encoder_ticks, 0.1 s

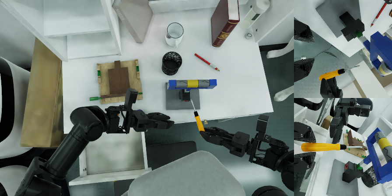R joints 58 -36 -33 -141 -65 46 31, 217 -188 152, 43 75 -50, 39 -65 -65, 21. L joints -14 37 -35 -112 73 57 -17, 278 -64 117, -5 -92 -39, -59 -29 75, 35. Camera 201 41 1003, 20 -2 -98, -10 -99 0
2712,1641,1674,449,1314,2570,2396,21,1892,2470,1646,774,2874,2693,1853,35

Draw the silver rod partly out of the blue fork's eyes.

2713,1633,1646,439,1354,2570,2428,0,1889,2486,1625,764,2804,2643,1796,35
